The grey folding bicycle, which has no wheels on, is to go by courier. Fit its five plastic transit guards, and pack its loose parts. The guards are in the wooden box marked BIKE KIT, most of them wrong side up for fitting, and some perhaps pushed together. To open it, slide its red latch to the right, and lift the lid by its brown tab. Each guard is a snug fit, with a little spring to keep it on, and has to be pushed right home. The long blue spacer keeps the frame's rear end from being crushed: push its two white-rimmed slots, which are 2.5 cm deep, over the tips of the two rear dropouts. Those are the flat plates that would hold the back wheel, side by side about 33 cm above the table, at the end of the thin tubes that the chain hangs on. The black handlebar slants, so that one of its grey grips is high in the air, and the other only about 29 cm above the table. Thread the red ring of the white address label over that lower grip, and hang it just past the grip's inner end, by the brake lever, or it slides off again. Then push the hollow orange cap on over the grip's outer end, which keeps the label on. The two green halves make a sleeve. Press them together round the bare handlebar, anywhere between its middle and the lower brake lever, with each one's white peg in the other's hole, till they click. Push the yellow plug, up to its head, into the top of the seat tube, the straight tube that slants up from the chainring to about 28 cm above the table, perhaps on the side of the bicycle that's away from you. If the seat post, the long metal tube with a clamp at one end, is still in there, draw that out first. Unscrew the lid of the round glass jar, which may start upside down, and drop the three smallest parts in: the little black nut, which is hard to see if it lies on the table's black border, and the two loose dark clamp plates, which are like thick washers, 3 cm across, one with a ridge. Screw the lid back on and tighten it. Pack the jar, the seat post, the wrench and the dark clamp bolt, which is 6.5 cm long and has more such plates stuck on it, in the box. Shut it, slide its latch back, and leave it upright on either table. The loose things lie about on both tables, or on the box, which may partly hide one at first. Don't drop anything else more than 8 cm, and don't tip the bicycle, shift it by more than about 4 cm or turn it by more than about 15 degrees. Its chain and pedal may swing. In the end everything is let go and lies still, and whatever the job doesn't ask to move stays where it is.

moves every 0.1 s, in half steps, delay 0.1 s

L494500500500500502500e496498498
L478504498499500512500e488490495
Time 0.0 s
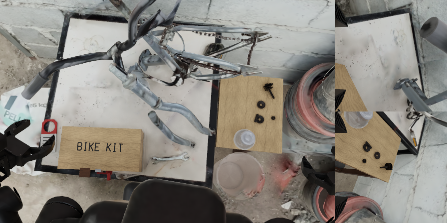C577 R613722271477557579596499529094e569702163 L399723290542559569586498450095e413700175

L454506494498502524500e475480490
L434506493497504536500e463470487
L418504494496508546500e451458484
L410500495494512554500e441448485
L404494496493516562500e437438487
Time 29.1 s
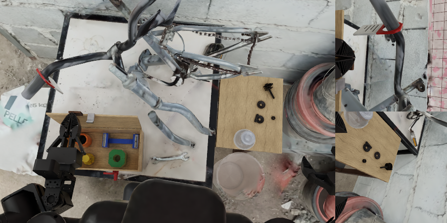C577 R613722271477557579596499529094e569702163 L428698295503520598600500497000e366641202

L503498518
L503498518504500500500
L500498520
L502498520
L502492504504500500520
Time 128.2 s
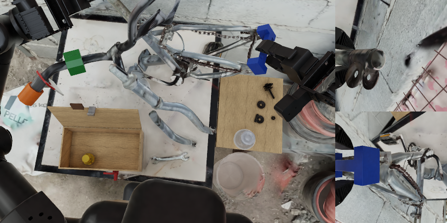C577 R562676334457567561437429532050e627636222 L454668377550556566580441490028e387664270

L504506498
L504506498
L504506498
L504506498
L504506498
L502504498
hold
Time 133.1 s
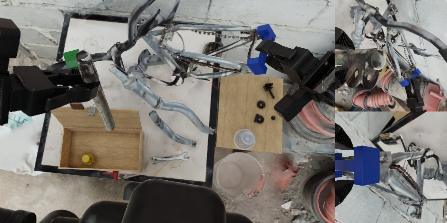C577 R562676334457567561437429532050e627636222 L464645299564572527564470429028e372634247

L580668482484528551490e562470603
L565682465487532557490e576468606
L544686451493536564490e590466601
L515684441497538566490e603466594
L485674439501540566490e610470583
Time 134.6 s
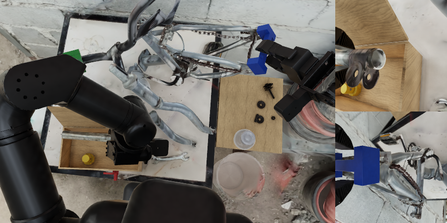C577 R562676334457567561437429532050e627636222 L450730280459587527492526404028e431619289

hold
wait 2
L498510502
L498522502
L498530498
L498530498
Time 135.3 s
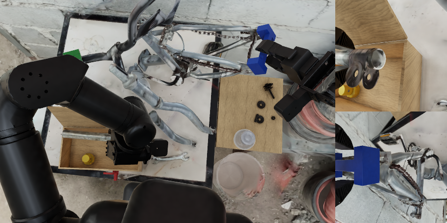C577 R562676334457567561437429532050e627636222 L450733281459587527491526404028e432622290

L498530498e493544511
L500530500e489548511
L500532496
L502530498
L500528498
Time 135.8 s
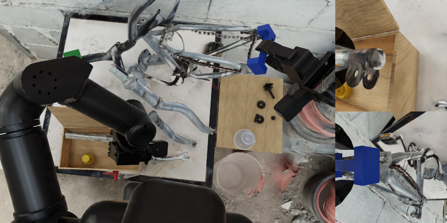C577 R562676334457567561437429532050e627636222 L450740281459587527491526404028e431631292

L498530498
L498530500e496540506
L498530500e494542504
L500530496
L502528498
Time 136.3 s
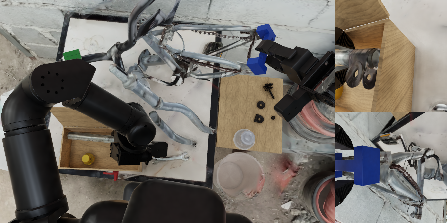C577 R562676334457567561437429532050e627636222 L450748281459587527491526404028e431638293

L500530498
L500530498
L498528498
L498526498
L498522498
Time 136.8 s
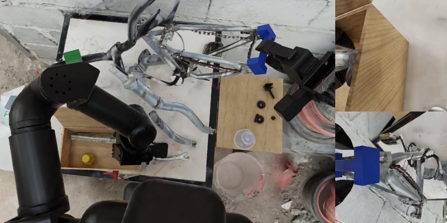C577 R562676334457567561437429532050e627636222 L450754281459587528491526404028e432644294

L500518498e494528500
L500510498500502500514e492522499
L502504496500500500512
L502502498500500500510
hold
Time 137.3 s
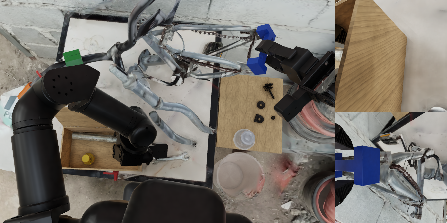C577 R562676334457567561437429532050e627636222 L449756280458587527491526404037e431647294

L502490502
L502480502
L502472502
L500472502
L500472502
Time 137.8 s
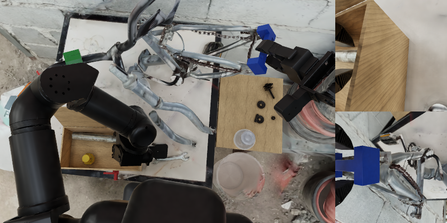C577 R562676334457567561437429532050e627636222 L449752280459587528490526404038e431644294

L500472502
L502472502
L502472502
L500472500
L500470500
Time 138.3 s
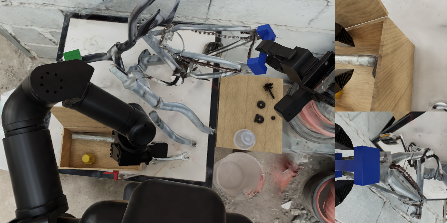C577 R562676334457567561437429532050e627636222 L449745280459587528490526404038e430638293

L500470502
L502472502
L500472500
L500472500
L500472502500500500505
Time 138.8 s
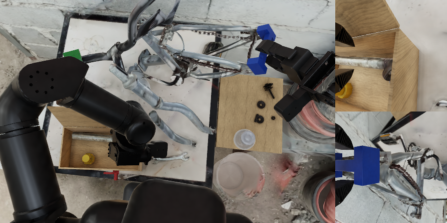C577 R562676334457567561437429532050e627636222 L449738280459587528490526404038e429631292

L502472502500500500505
L502472500500500500511e501466492
L500472500500500498509
L500482502500500500506
L500494500
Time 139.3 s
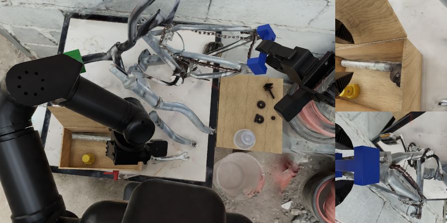C577 R562676334457567561437429532050e627636222 L449732281459587528490526404050e428626291

hold
hold
hold
L492502499500496498500e488500497
L468508497500480496500e457500491
L438516493498462494500e419502480
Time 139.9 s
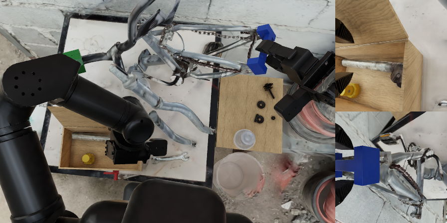C577 R562676334457567561437429532050e627636222 L447732281459588525497526404050e422626289

L419524484497448490500e390506465
L414530469495440488500e374510450
L423534454493438483500e373518436
L442536447491440481500e381524428
L460534447493448481500e401528428
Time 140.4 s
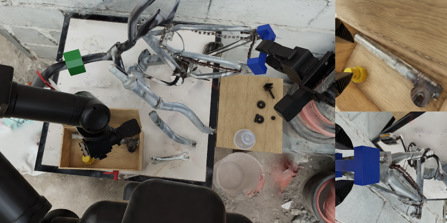C577 R562676334457567561437429532050e627636222 L429740273465594500548518414050e397628278

L478530454495460484500e427526438
L491518467495474490500e457518461
L497506486498490496500e485508485
L500502496
hold
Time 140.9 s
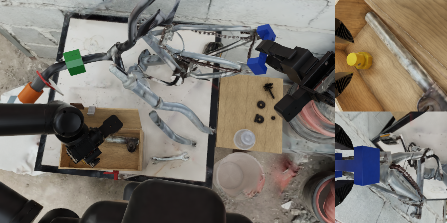C577 R562676334457567561437429532050e627636222 L426744267473596491565512425050e384633268

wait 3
L496510496498500500493
L492518493498500500493
L491522491498498502491
L493522491498498502494
L492522495
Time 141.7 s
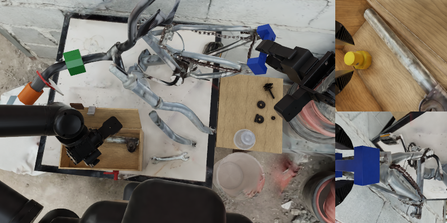C577 R562676334457567561437429532050e627636222 L425748266473596491566511425041e384634268

L492522495
L492524495
L492524493
L494514494500500500460
L496504494498500500460
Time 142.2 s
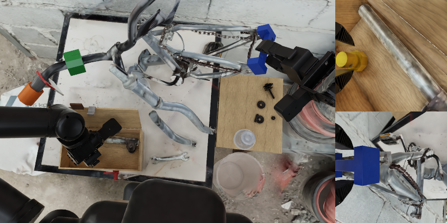C577 R562676334457567561437429532050e627636222 L424753265473596491566512425029e384637269

L500502498498500500472
L500502498500500500472
L498500498500500500472
L498500500
L498490500
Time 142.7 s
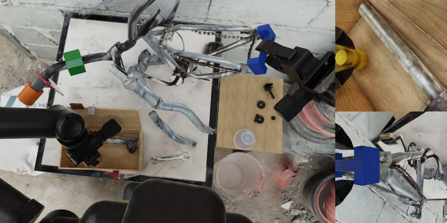C577 R562676334457567561437429532050e627636222 L424753265473596491566511425029e383637268

L498478500
L502470502
L502470502
L500470502
L500470502
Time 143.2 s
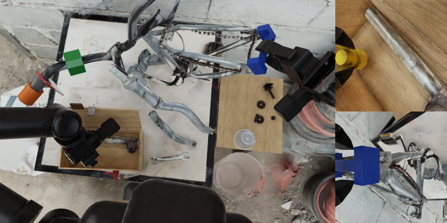C577 R562676334457567561437429532050e627636222 L424746265473596490566511425029e382634266

L502470502
L500470502
L500470502
L500470502
L502470502
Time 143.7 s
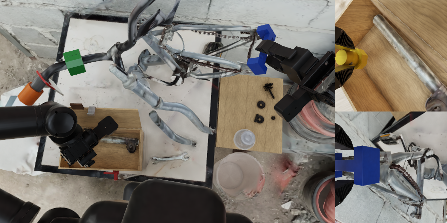C577 R562676334457567561437429532050e627636222 L423739265473596490566511425029e380630263

L502470502
L500470502
L500470502
L500470502
L500470502
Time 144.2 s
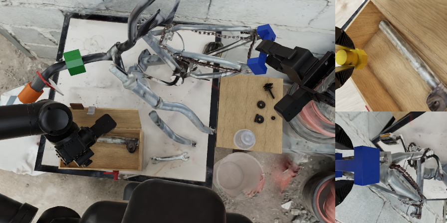C577 R562676334457567561437429532050e627636222 L423732265473596490566510425029e379627260

L500470502
L500470502
L502482502
L502494502
hold
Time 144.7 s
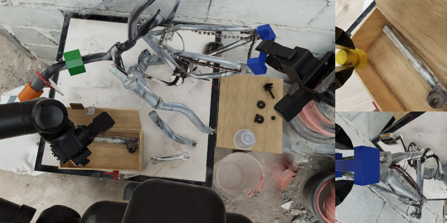C577 R562676334457567561437429532050e627636222 L424727265473596490566511425029e379624258

hold
L508498501500498498490e502498502
L530500500499494492490e504498504
L562500501497488482490e505500508
L594498501494484471490e507502513
L622490506493480461490e511502515
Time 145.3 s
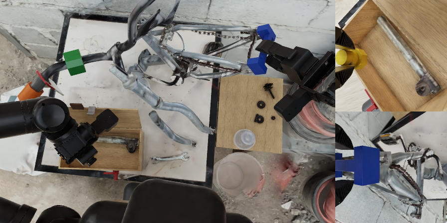C577 R562676334457567561437429532050e627636222 L436726264487598486573499431029e380624260

L648480512494478453490e511504517
L667462519492478447490e512506521
L681442522491478441490e514506523
L688420531493478435490e514508521
L684398533493482433490e514510521
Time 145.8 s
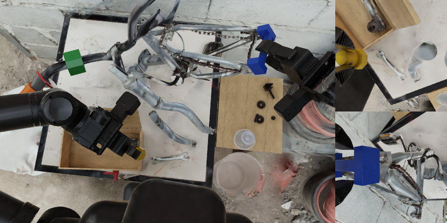C577 R562676334457567561437429532050e627636222 L481714269541589481574455450029e383626265

L674376536493484431490e514510521
L657360538493486431490e515510519
L634352537495488433490e513512519
L608352535497490440490e511512517
L582364529498492448490e511510515
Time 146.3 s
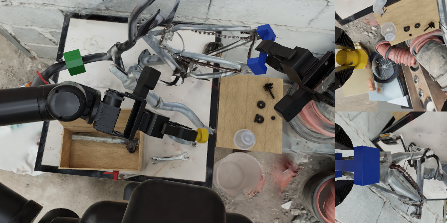C577 R562676334457567561437429532050e627636222 L520677278587546485538416461029e386628269

L560382525497494456490e509508513
L539412517499496468490e507506509
L521448512500498480490e504504506
L508480503501500492490e502502502
L502496500
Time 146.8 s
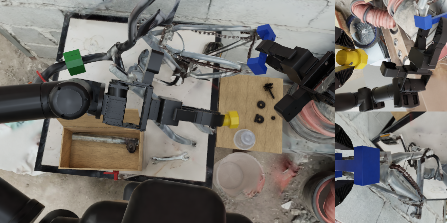C577 R562676334457567561437429532050e627636222 L529657282597523487517409463029e387630271

hold
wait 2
L504496500498500498490e502502502
L514490503497500490490e507510511
L528482506493498481490e517520519
L539476509490498473490e524530528
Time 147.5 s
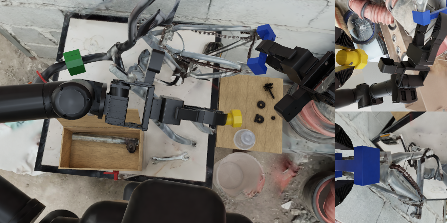C577 R562676334457567561437429532050e627636222 L532655283598515488510407465029e389633273

L545464510489498463490e531542535
L545456514488496455490e535554537
L539448515486494449490e539568535
L527444518484492443490e545580534
L512438521483488436490e548592526
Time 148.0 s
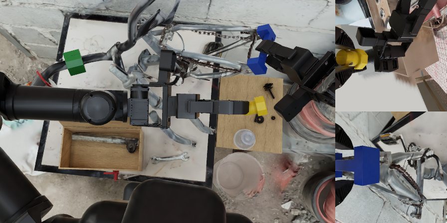C577 R562676334457567561437429532050e627636222 L541641287595470493469408474029e399647281

L492440527483484432490e553602518
L470444530483480430490e554608506
L447456536483476432490e553612494
L427468534483472432490e552612482
L411484535485466435490e552610472
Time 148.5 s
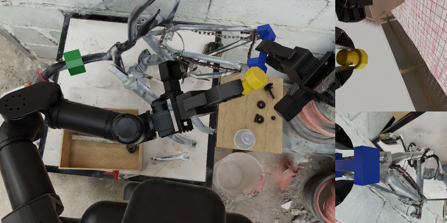C577 R562676334457567561437429532050e627636222 L530626295556419516424441472029e412672282

L404502527487462441490e549602462
L402516520486460449490e544592455
L407526509488462455490e540580453
L416530501491464463490e534566453
L432530499492470473490e525552458
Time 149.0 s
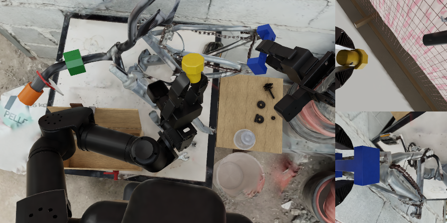C577 R562676334457567561437429532050e627636222 L505628299505406535419476447029e423693273

L450526496493478481490e517538467
L472516496497486490490e512522481
L490506499498494496490e505508492
hold
hold
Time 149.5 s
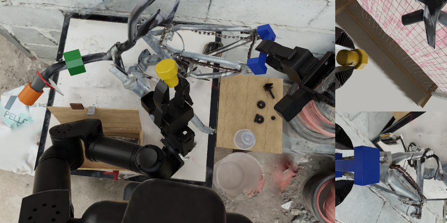C577 R562676334457567561437429532050e627637220 L498632298493408538423481439029e426700268

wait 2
R523464490502506504500e504506476
R561396467505516510500e511518435
R567380459507518513500e510524427
R532432478508508507500e503514462
R502484494
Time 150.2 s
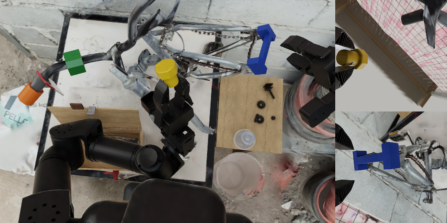C577 R572659328459562567445424536050e629638212 L498632298493408538423481439029e426700268

R496500498
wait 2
R466472499511490493500e499490510
R382402491538466471500e495464536
R281334457570436447500e485428561
R219316398592416433500e473402568
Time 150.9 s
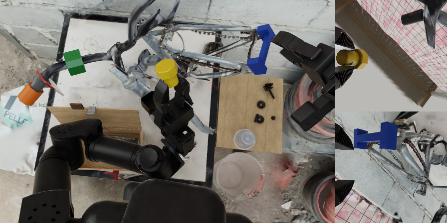C577 R549641325454552572426433500050e627632216 L498632298493408538423481439029e426700268

R330398418555448458500e481438539
R348436396553452458500e476438528
R332448370566444447500e466424529
R359474375552452456500e468434522
R450494450521482484500e488474505
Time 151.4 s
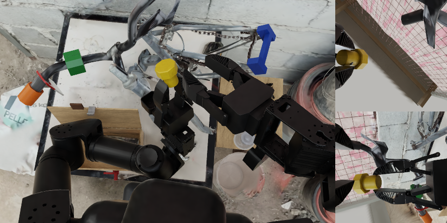C577 R503621296437536568424487436050e621615226 L498632298493408538423481439029e426700268

R491498489504496496500
hold
hold
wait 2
R493504508500500500505
R487506515500500500505
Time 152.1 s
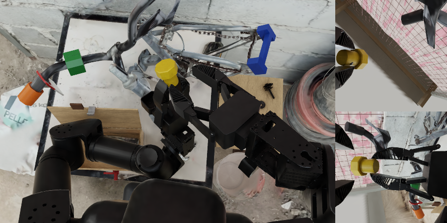C577 R502621295436536568425490435052e619612227 L498632298493408538423481439029e426700268

R489506511
R491506511
R489506513
R489506511
R491506511
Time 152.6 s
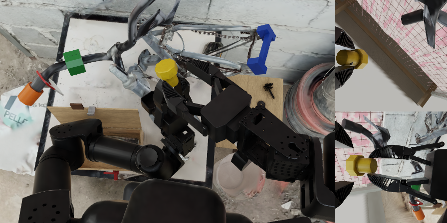C577 R499623298436536568425490434055e618611230 L498632298493408538423481439029e426700268

R491506511502500502500
R491506511
R491508507
R492506505
R494504506
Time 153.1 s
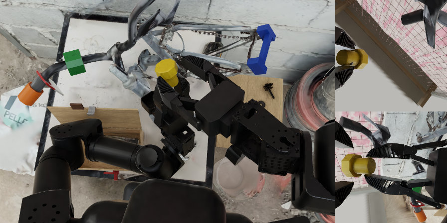C577 R497624300435535568425490434055e616610233 L498632298493408538423481439029e426700268

R493504508
R495502508
R495502508
R495502508
R495504508
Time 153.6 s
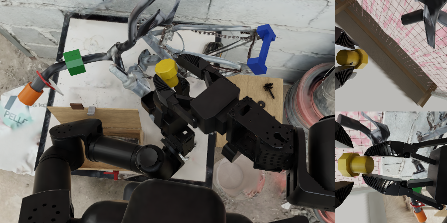C577 R495625302435535568426490434055e615610235 L498632298493408538423481439029e426700268

R495504508
R495502508
R495502508
R495502508
R495504508
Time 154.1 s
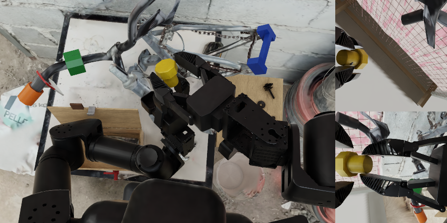C577 R493625303435535568426490434055e614609236 L498632298493408538423481439029e426700268

R497502508
R500502504500502502460
R502500502500502502460
R500502500500500500460
R500502500500500500462
